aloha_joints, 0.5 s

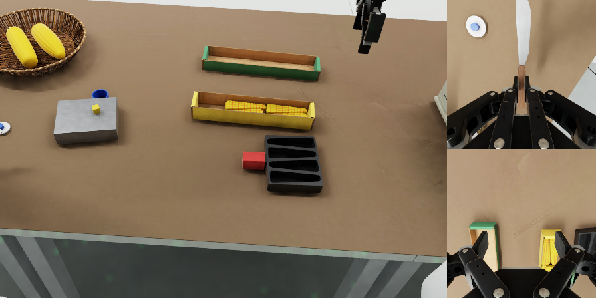R joints 24 6 -19 -111 3 114 99, 570 -312 175, -1 -1 -100, -100 6 1, 87. L joints -9 -37 30 -163 24 130 77, 314 510 84, 2 1 -100, -96 -28 -3, 12. Camera -246 -17 721, 66 -1 -75, 3 -100 4
[-0.161, -0.642, 0.518, -2.846, 0.426, 2.266, 1.343, 0.14, 0.424, 0.100, -0.332, -1.933, 0.057, 1.993, 1.726, 1.00]

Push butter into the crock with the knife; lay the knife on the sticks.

[-0.355, -0.519, 0.417, -2.735, 0.292, 2.245, 1.250, 0.01, 0.424, 0.100, -0.332, -1.933, 0.057, 1.993, 1.726, 1.00]
